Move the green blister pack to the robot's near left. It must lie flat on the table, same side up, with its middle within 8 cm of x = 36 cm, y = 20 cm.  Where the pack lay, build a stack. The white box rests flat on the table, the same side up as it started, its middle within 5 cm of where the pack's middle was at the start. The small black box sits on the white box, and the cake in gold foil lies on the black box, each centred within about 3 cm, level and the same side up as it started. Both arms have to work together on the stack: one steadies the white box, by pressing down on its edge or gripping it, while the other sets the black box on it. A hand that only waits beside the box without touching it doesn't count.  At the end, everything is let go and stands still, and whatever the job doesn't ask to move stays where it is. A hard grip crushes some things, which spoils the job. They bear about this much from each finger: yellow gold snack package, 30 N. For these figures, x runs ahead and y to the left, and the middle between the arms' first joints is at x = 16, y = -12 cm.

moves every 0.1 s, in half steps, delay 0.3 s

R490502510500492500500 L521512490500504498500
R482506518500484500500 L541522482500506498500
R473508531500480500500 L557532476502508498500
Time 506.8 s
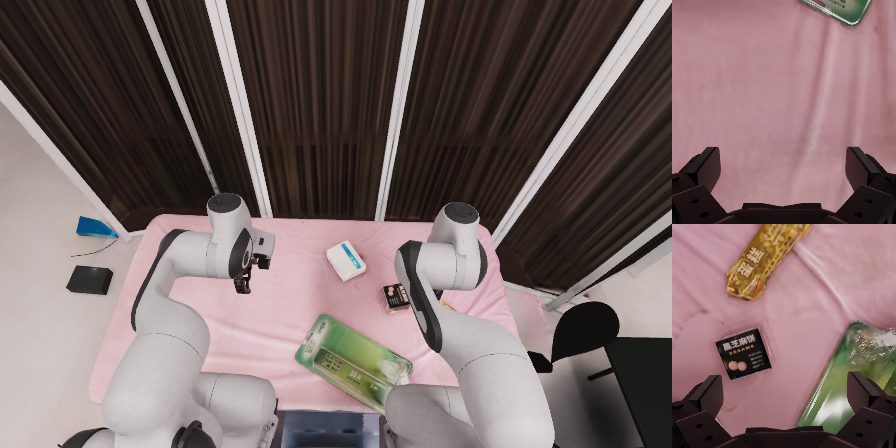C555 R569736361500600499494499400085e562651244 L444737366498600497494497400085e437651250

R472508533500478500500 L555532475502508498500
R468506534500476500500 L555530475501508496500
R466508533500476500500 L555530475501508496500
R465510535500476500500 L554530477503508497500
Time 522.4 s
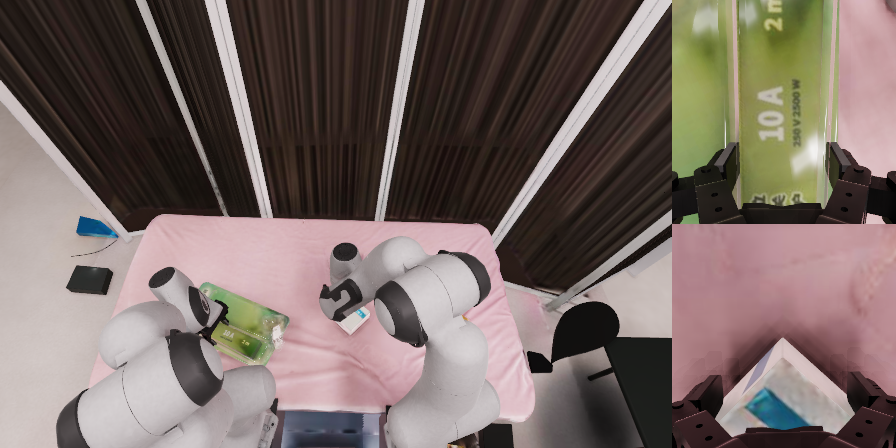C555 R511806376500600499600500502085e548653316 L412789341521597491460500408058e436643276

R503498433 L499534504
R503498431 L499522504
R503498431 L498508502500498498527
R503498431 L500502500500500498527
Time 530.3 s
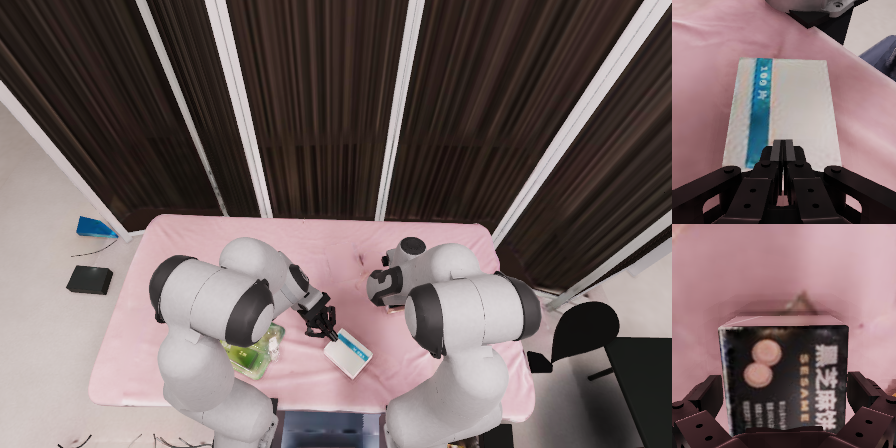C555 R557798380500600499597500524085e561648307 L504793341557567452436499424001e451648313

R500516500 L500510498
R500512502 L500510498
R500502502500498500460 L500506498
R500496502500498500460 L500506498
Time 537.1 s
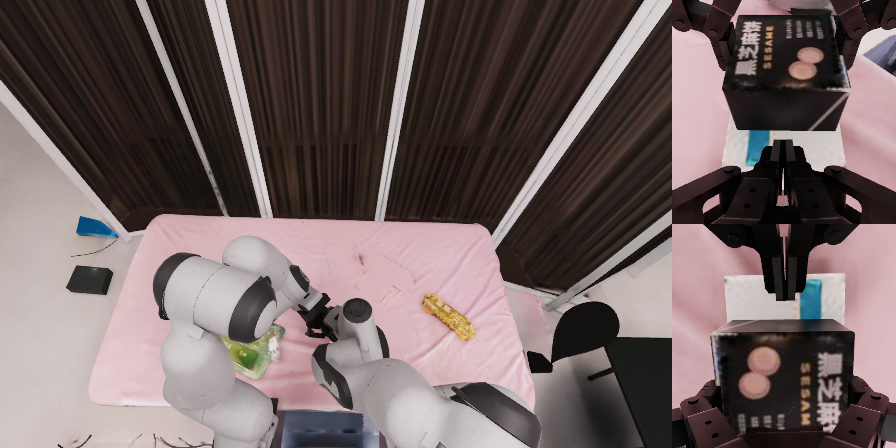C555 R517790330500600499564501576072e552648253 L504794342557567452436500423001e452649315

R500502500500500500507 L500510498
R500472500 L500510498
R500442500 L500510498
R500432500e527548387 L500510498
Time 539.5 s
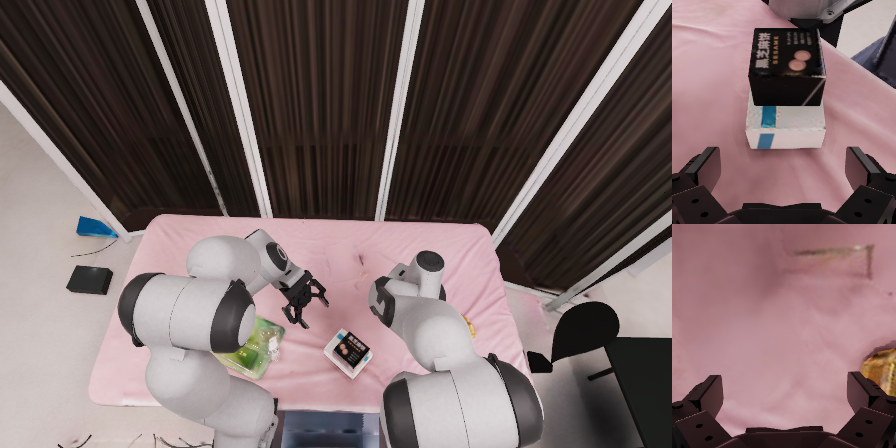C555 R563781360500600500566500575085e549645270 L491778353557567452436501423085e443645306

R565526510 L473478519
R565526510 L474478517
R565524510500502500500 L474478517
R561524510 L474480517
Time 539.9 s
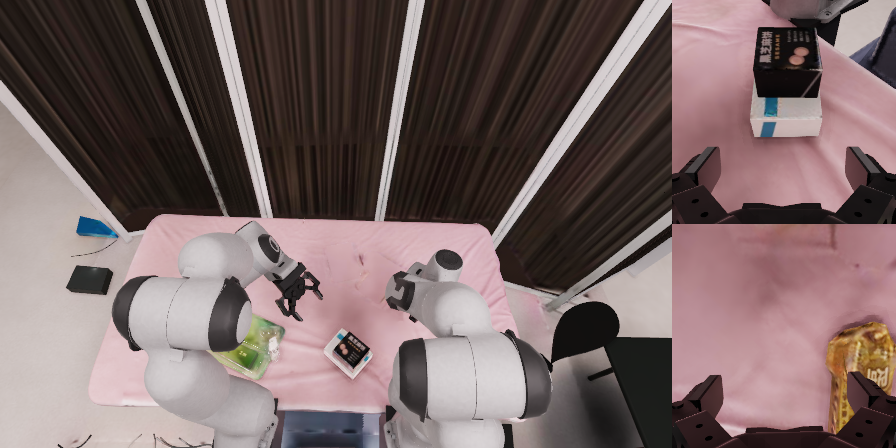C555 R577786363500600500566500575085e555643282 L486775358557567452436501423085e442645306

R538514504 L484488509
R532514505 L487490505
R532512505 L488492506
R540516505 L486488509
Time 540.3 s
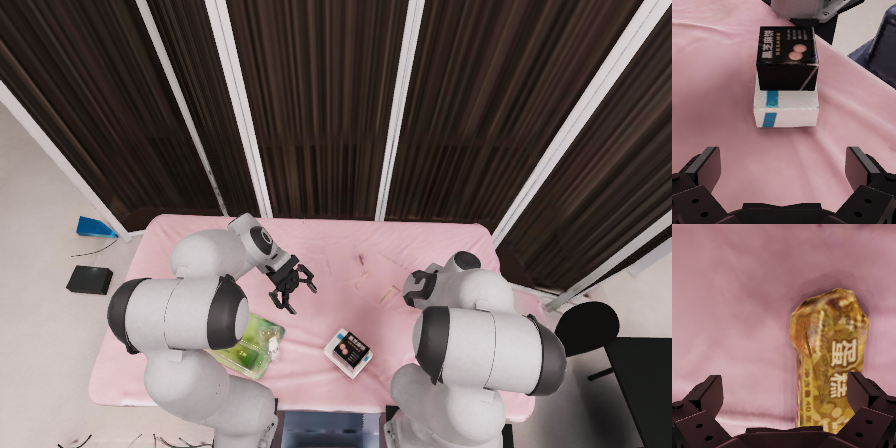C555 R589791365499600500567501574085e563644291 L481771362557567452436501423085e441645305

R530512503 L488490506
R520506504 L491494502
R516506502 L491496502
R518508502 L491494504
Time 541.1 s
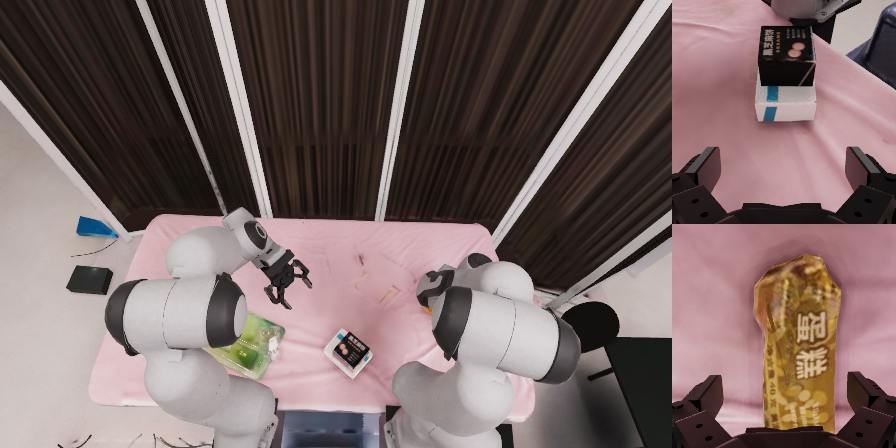C555 R599795366499600500567500574085e571645298 L478768364557567452436501423085e440645305

R510504500 L494496501
L496498499
hold
hold
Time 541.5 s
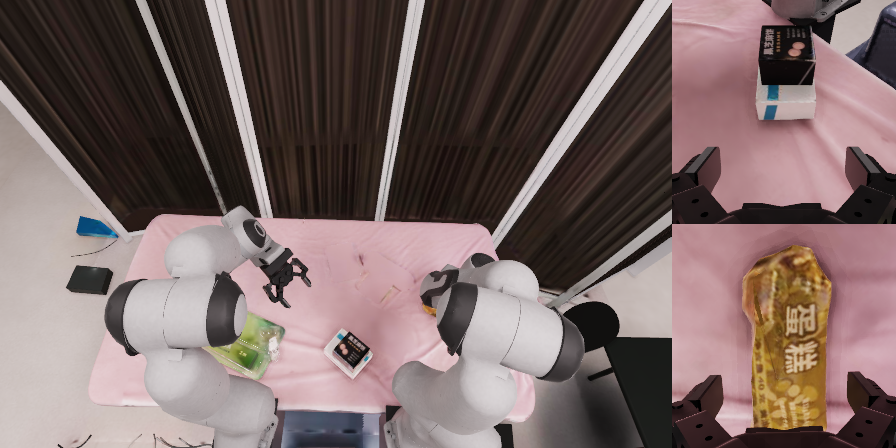C555 R601796366499600500567500574085e573645299 L477768365557567452436501423085e440645306

hold
hold
hold
hold
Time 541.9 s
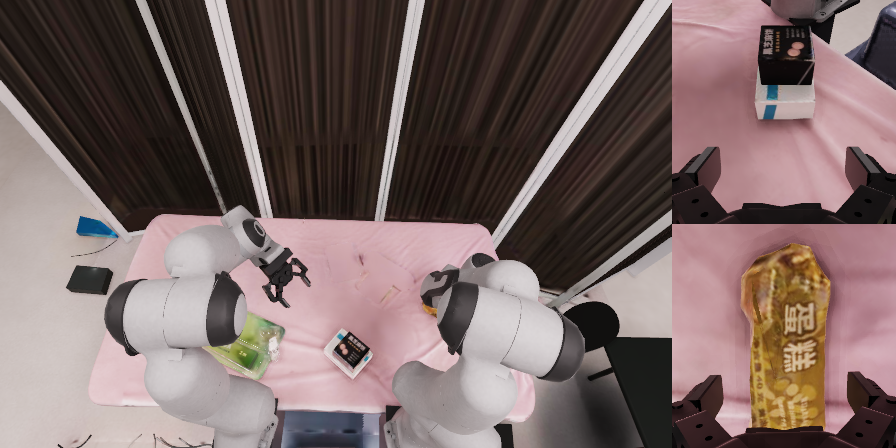C555 R602796366499600500567500574085e573646299 L477768365557567452436500423085e440645306

R503520497
R505538495
R504552499
R503550503
R503536505
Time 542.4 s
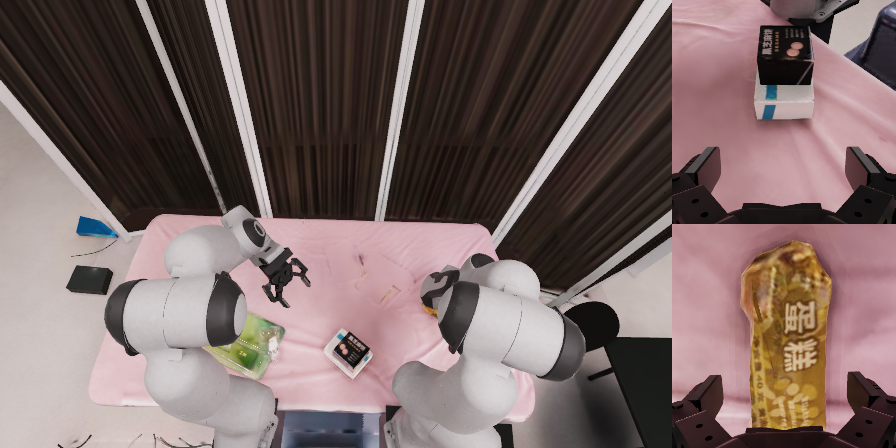C555 R602798366500600500567500574085e575646300 L477767365557567452436500424085e440645306

R500530502
R502514502
R502504502
R501498504500502500486
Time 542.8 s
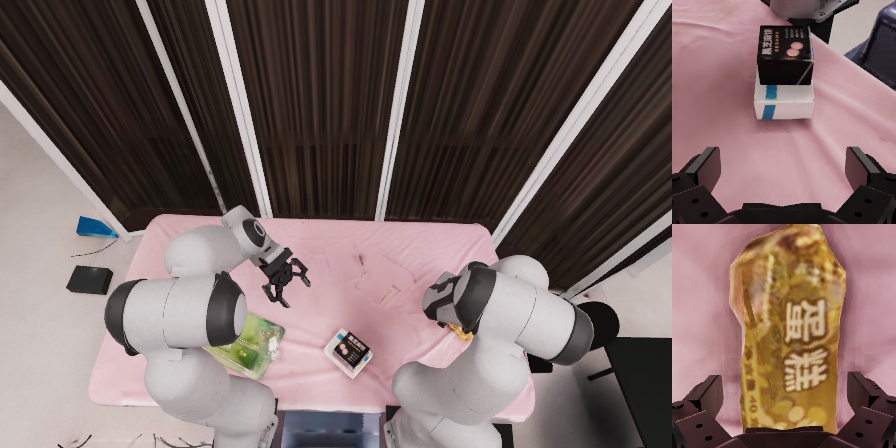C555 R602807366500600500567501574085e583650308 L477767365557567452436500424085e440645306

R500500500498502500486
R500500500500500500490
hold
hold
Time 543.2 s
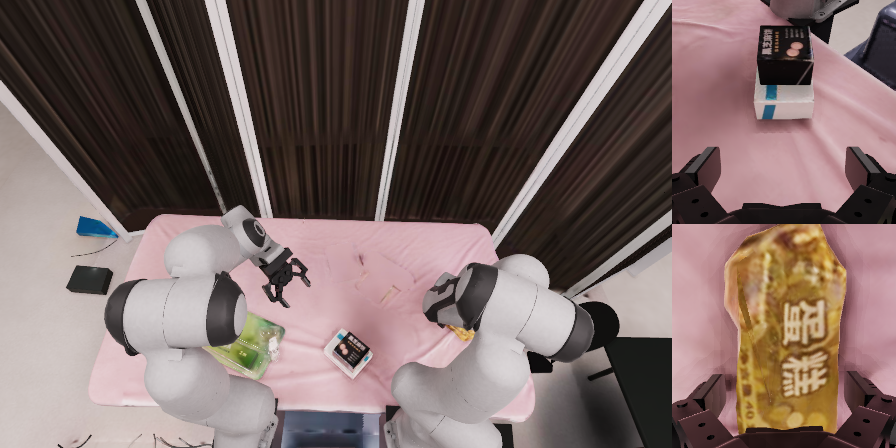C555 R602808366500600500567500574076e584651309 L477767365557567452436500424085e440645306

hold
R498484502
R498468502
R500438498
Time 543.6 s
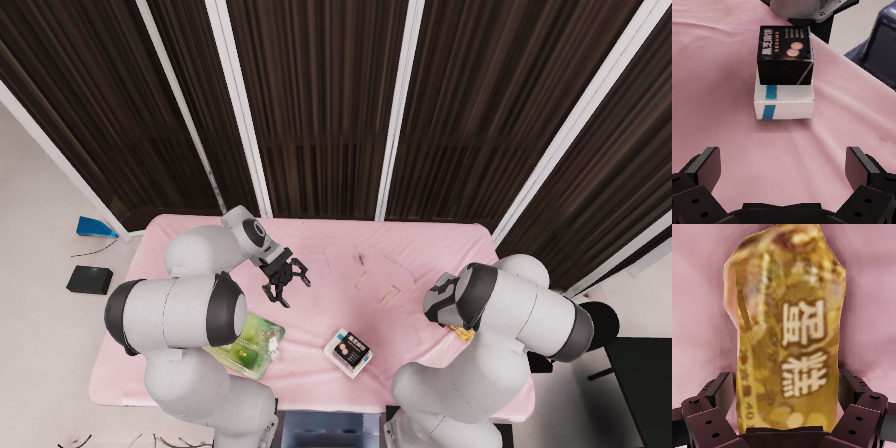C555 R603808366500600500567500574071e583650308 L477767365557567452436500424085e440645306

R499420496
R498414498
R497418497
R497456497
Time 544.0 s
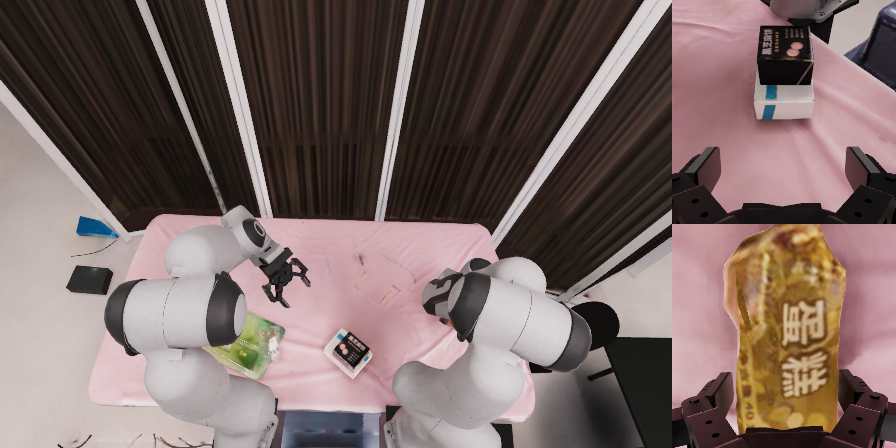C555 R603799366500600500567500574071e577647302 L477767365557567452436500424085e440645306

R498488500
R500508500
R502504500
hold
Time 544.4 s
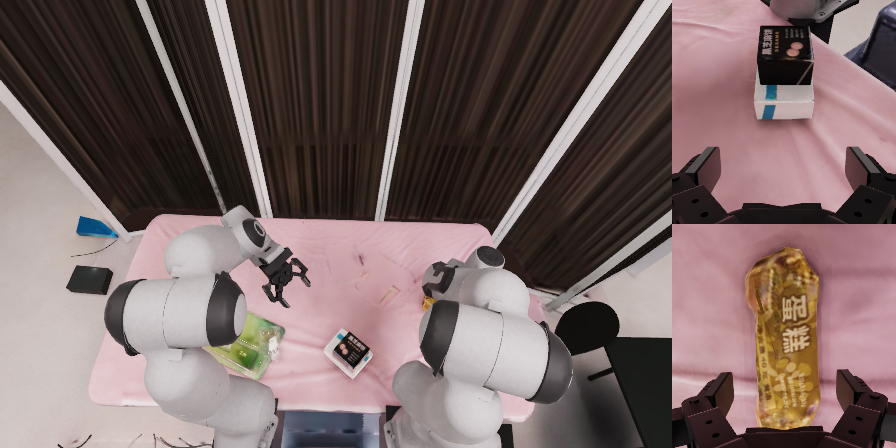C555 R602786366500600500567500574071e564643291 L477767365557567452436500424085e440645306

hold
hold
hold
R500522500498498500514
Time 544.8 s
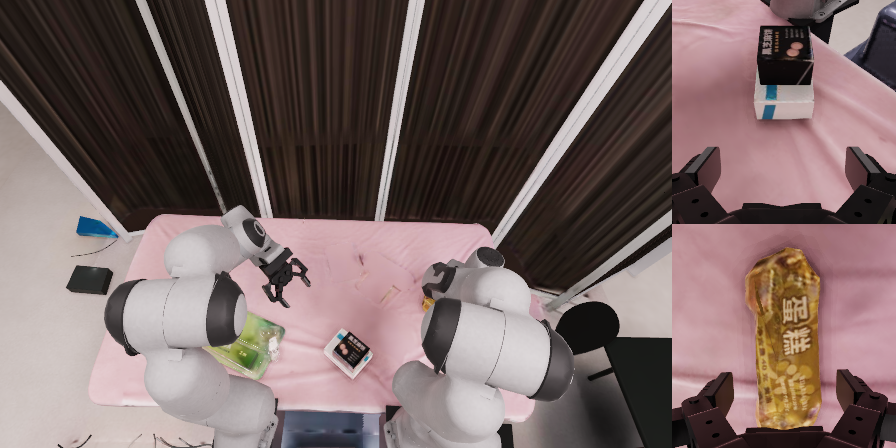C555 R602787366500600500567500574071e566644292 L477767365557567452436500424085e440645306

R502546502498496500514
R501566504500496500510
R503560505
R503534503
R503526503
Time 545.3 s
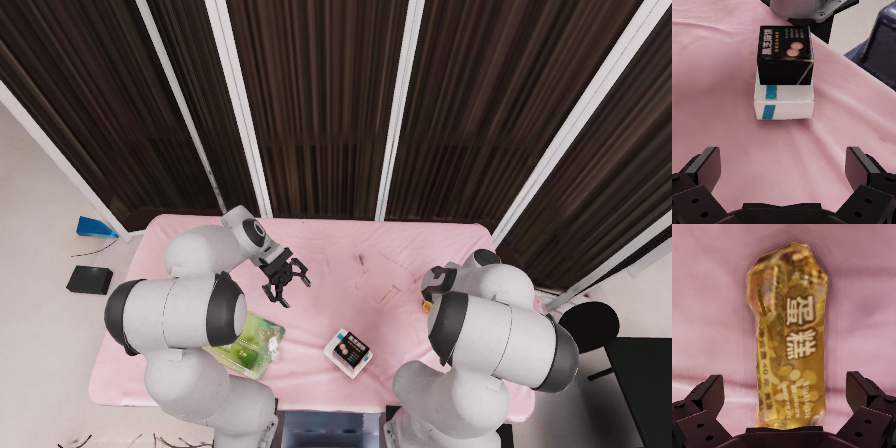C555 R602793366500600499566501575084e569644295 L477767365557567452436500424085e440645306

R502528502
R498532502
R499526504
R501514504
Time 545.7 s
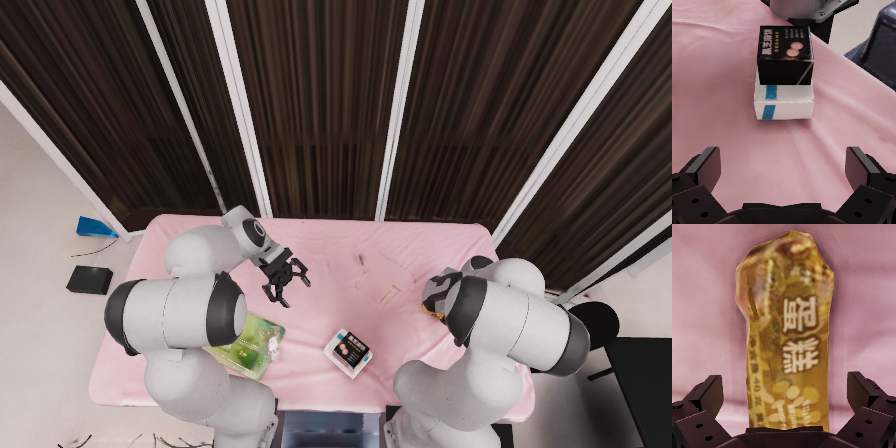C555 R603800366500600499565501576085e578647302 L477767365557567452436500424085e440645306

R500512502
R500514502
R500516502
R499518504
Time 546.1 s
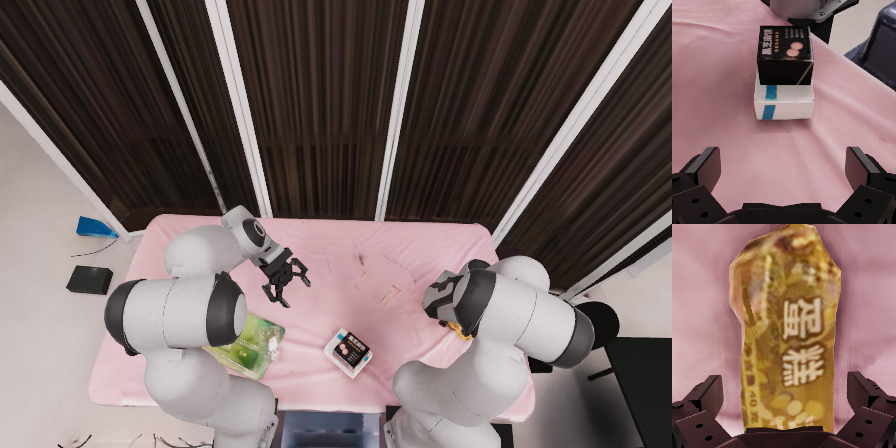C555 R603805366500600499565501576085e582649306 L477767365557567452436500424085e440645306

R499514504
R500506502502498500486
R500502502502498500486
R498500500500500500490
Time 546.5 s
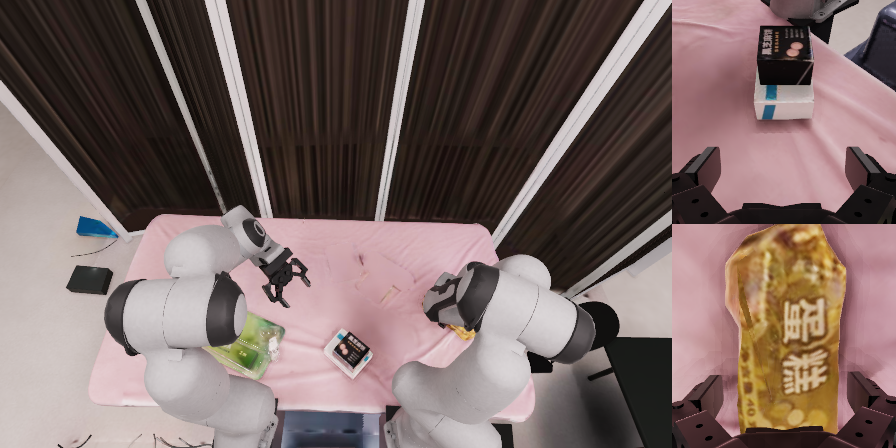C555 R603808366500600499565501576085e584651308 L477767365557567452436500424085e440645306

hold
hold
hold
hold
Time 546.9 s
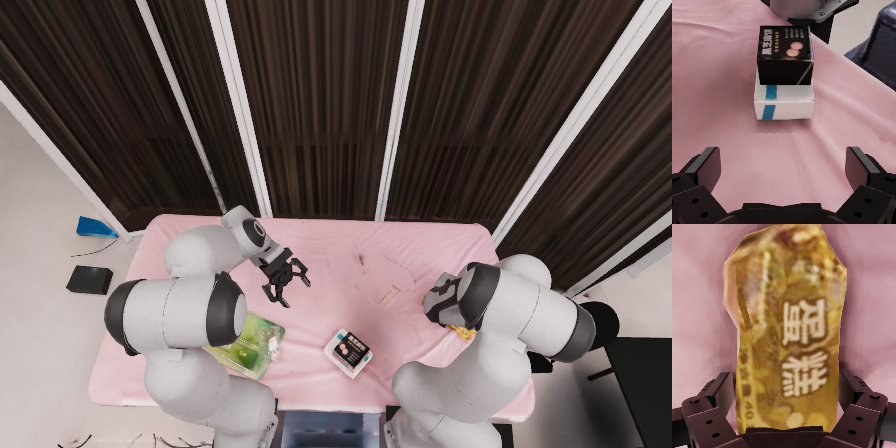C555 R603808366500600499565500576071e585651309 L477767365557567452436500424085e440645306

hold
R498500500500500500514
R500500500500500500514
R500500502500500500510
hold
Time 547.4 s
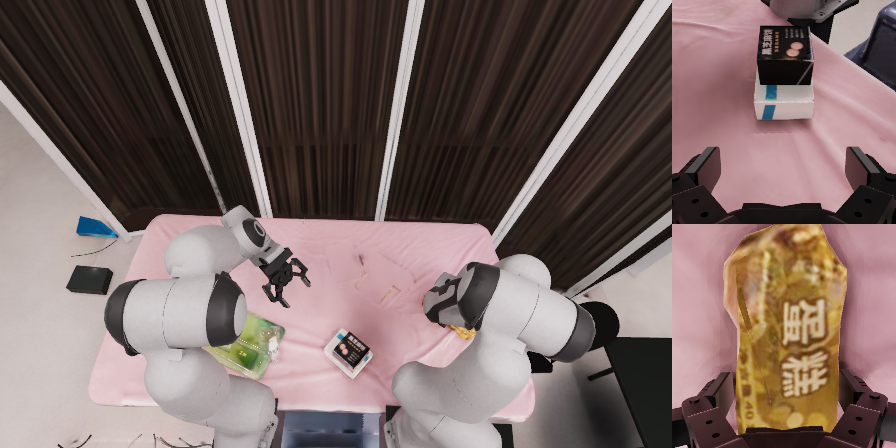C555 R603808366500600499565501576072e585651309 L477767365557567452436500424085e440645306

R502500500500500500485
R502500500500500500485
R502500500500500500489
hold
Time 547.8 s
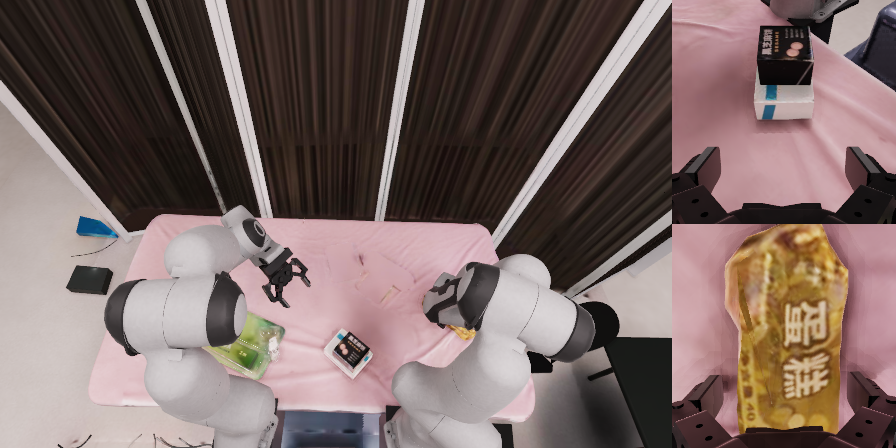C555 R602808366500600499565501576083e585651309 L477767365557567452436500424085e440645306

hold
hold
R500484500
R500468500
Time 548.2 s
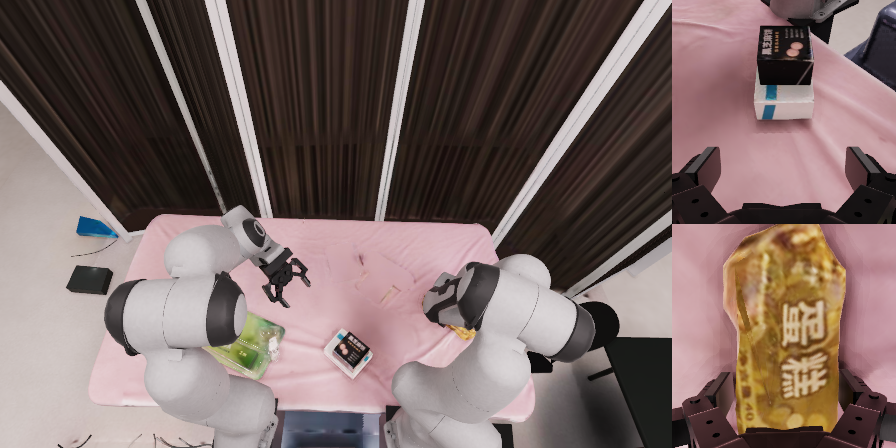C555 R602808366500600499565501576070e584651308 L477767365557567452436500424085e440645306

R500436500
R497418497
R495412497
R495414497
R497452497
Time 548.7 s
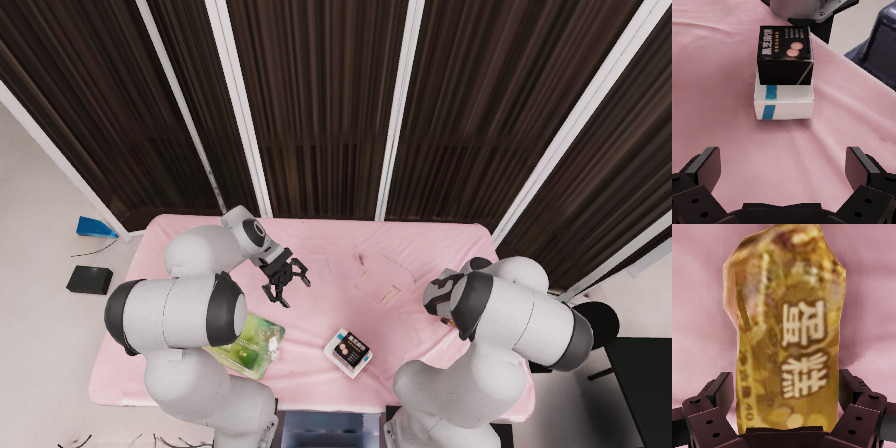C555 R603800367500600499565500576070e578648303 L477767365557567452436500424085e440645306

R496486499
R496510499
R500504500
R502496500
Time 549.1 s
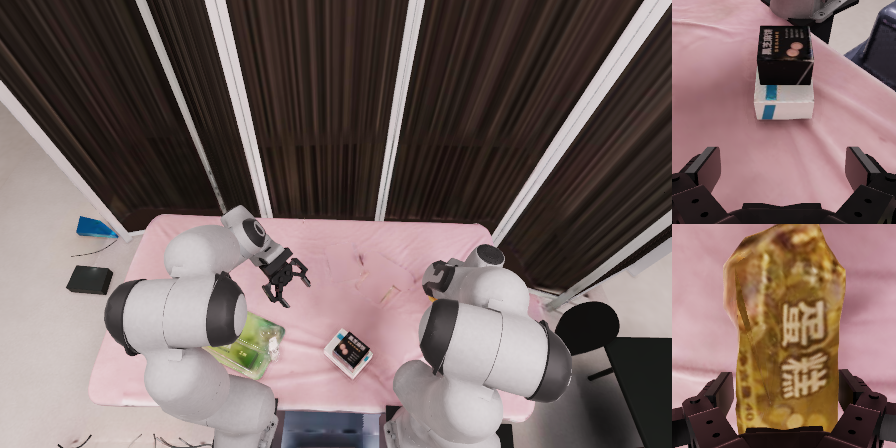C555 R603786366500600499565501576070e564643291 L477767365557567452436500424085e440645306

hold
hold
hold
hold
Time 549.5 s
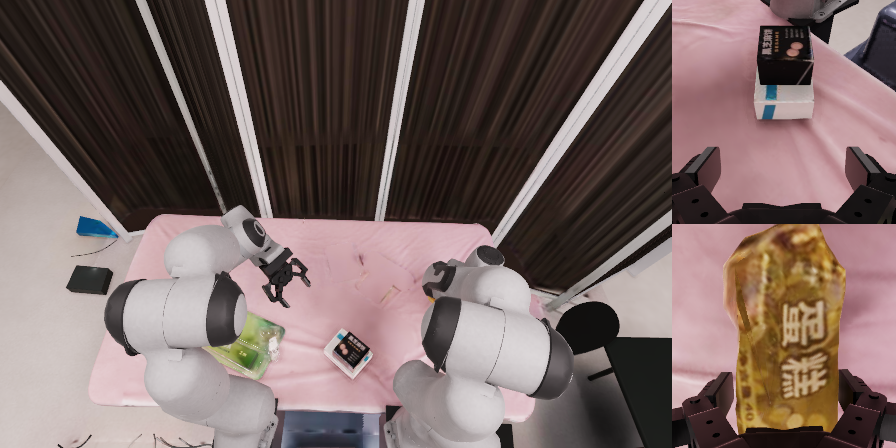C555 R603787366500600499565501576070e565644291 L477767365557567452436500424085e440645306

hold
R481472494
R462442485
R442438483
R438458486
R437490490
R434496493
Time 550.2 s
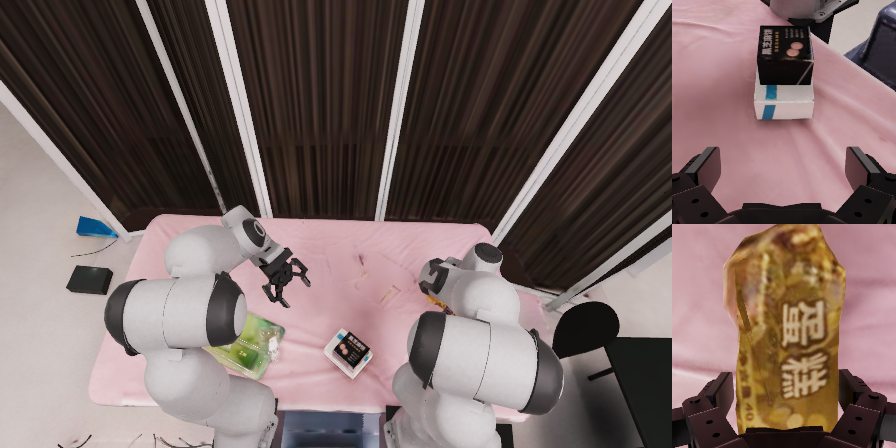C555 R598779365500600499564500576070e558643285 L477767365557567452436500424085e440645306

R428496492
R430496491
R433498487
R433498487
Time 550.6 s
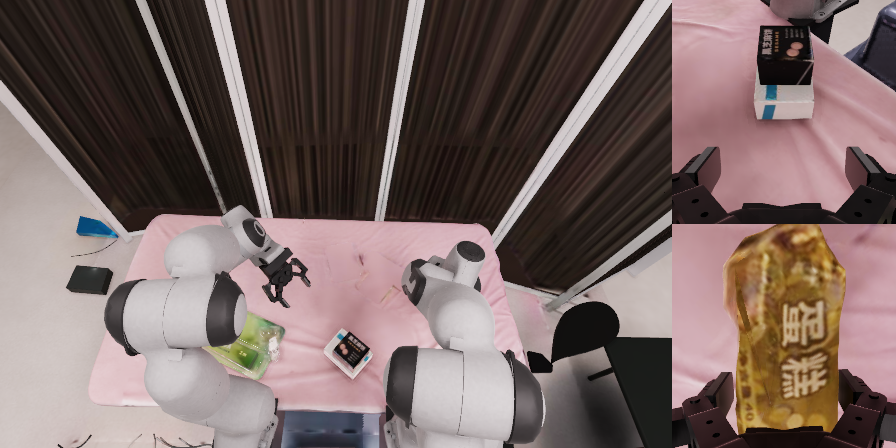C555 R584776363500600499564501577070e549644274 L477767365557567452436500424085e440645306

R432498485
R433498481
R435498477
R436500475
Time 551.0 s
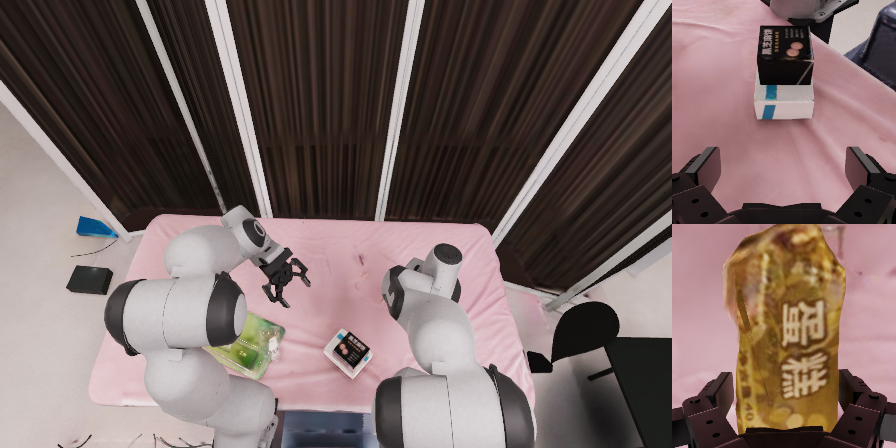C555 R570775360500600499564501577070e545646266 L477767365557567452436500424085e440645306

R436498474
R435500471
R437500470
R438500468
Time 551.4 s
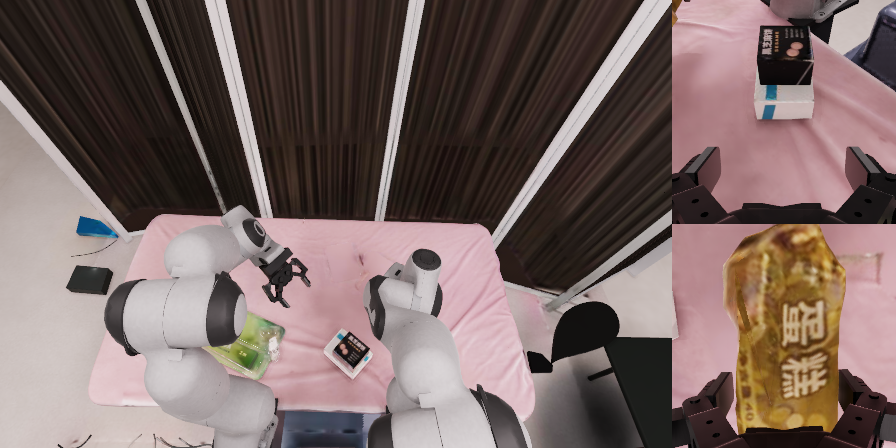C555 R557775356500600499564501577070e543649257 L477767365557567452436500424085e440645306

R442500465
R443500461
R444500459
R444500459
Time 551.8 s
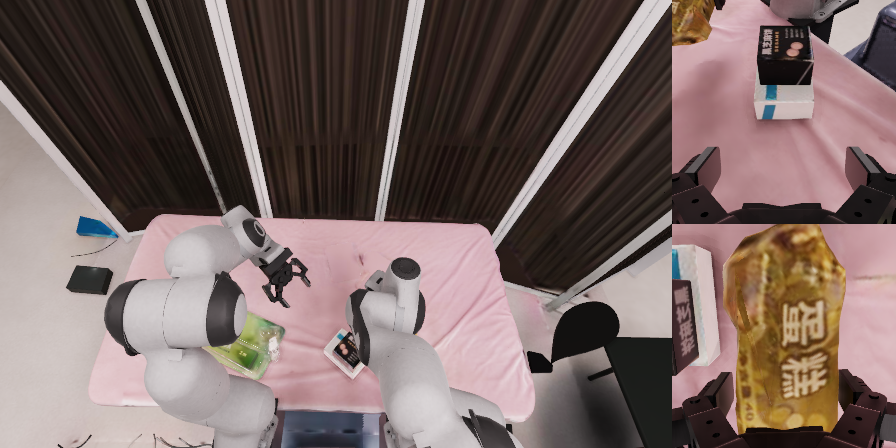C555 R544775349500600499564501577070e543652247 L477767365557567452436500424085e440645306

R443500461
R446502459
R444502459
R444502459
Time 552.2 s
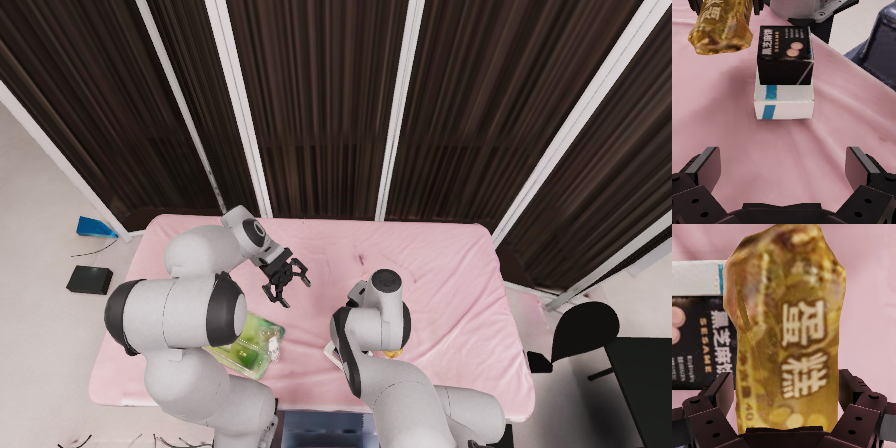C555 R532775341500600499564501577070e547657237 L477767365557567452436500424085e440645306

R453520465
R461538473
R482544490
R494538499
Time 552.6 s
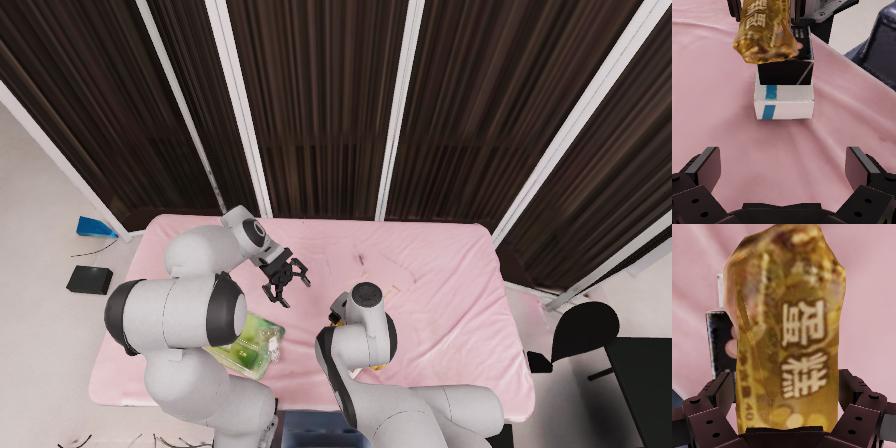C555 R520775332500600499564500577070e552659231 L477767365557567452436500424085e440645306

R499518504
R498506502
R498498502502500500515
R498500500500500500515
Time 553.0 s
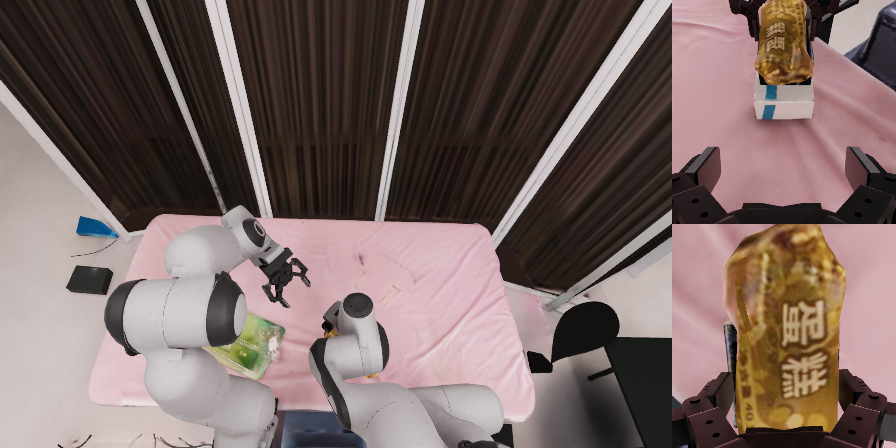C555 R517782330500600499565500576070e551656236 L477767365557567452436500424085e440645306

R498500498500500500512
Re490510488
R498474500e499528459
R502448500
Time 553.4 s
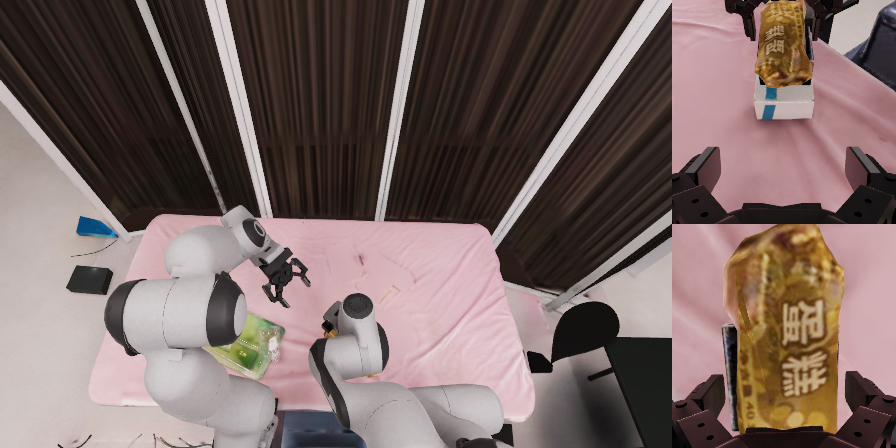C555 R517783330500600500565500576084e551656236 L477767365557567452436500424085e440645306

R500418500
R501410496
R500414498
R502424498
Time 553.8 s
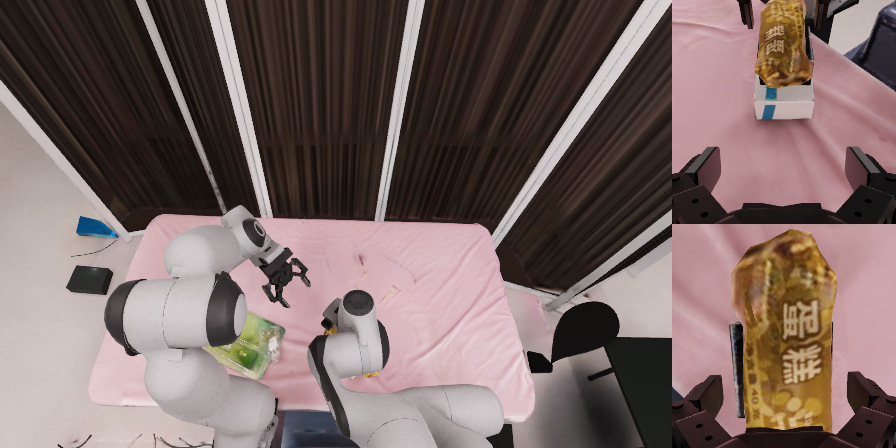C555 R517776330500600500564500576085e552662229 L477767365557567452436500424085e440645306

R504460499
R504486501
R504504501
hold
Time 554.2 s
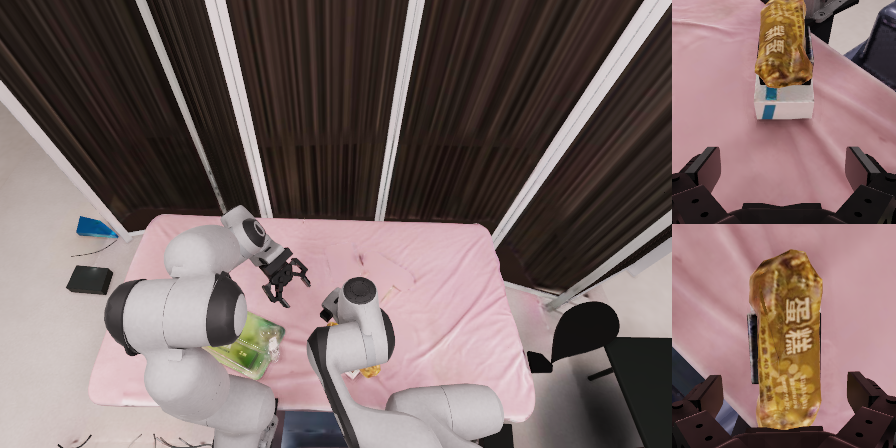C555 R516760330500600500564500576085e555670219 L477767365557567452436500424085e440645306

hold
hold
hold
hold
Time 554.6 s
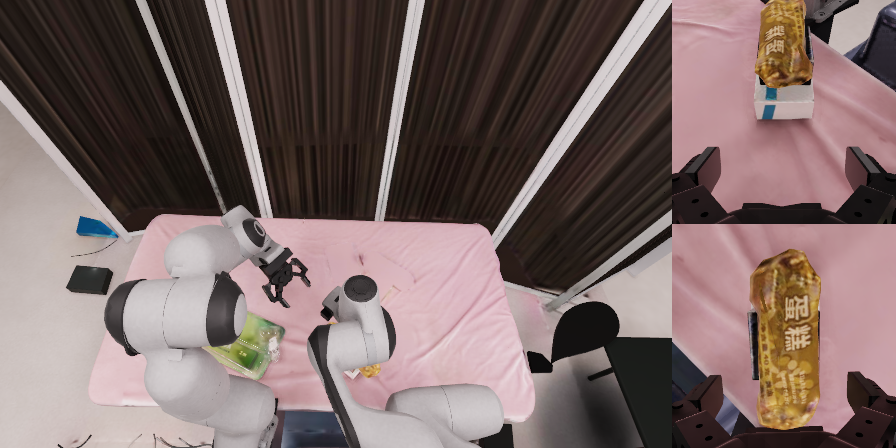C555 R517759330500600500565500576085e555670219 L477767365557567452436500424085e440645306

hold
hold
hold
hold
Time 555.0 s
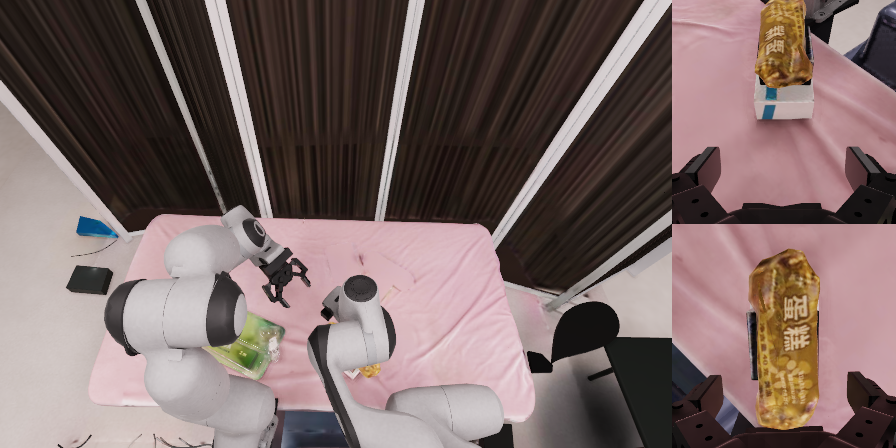C555 R517759330500600500565500576085e555670219 L477767365557567452436500424085e440645306

hold
hold
hold
hold
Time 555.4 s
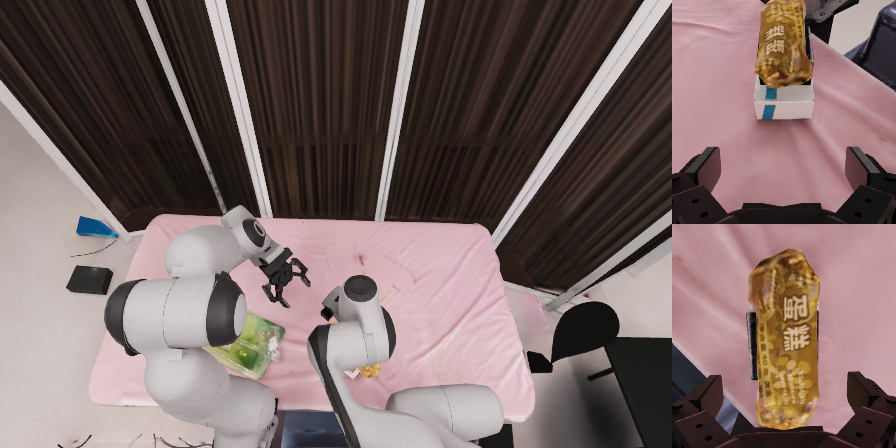C555 R517759330500600500565500576085e555670219 L477767365557567452436500424085e440645306

done
